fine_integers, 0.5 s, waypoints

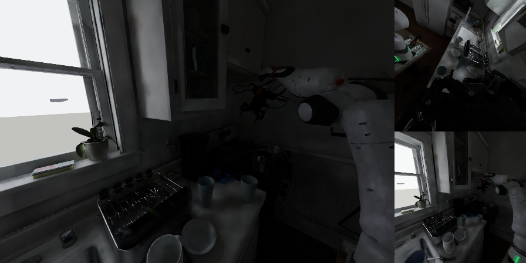R 505 -174 452, 0 82 -57, 87 28 40, 87. Camera 165 547 551, 72 -66 -23, -68 -73 -3
50493,-17395,45203,-12300,-20978,-11023,8697

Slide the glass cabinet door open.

56797,-14488,53083,-15087,-13388,-12688,8697
